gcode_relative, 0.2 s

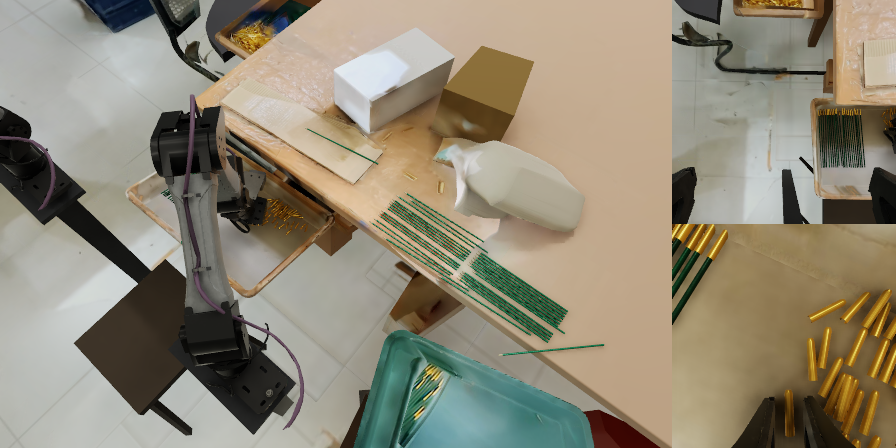R 284 -8 -188, 32 22 -92, 47 -88 -5, 14. L 282 343 317, 48 -1 -88, 1 -100 2, 90. Camera 12 -519 785, 35 29 -89, 64 -77 0

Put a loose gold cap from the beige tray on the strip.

T1 G91 G1 X0.2 Y0.2 Z0.8 A0.1 B-0.1 C0.0 S13.4
T2 G91 G1 X0.0 Y0.0 Z0.0 A0.0 B0.0 C0.0 S89.6
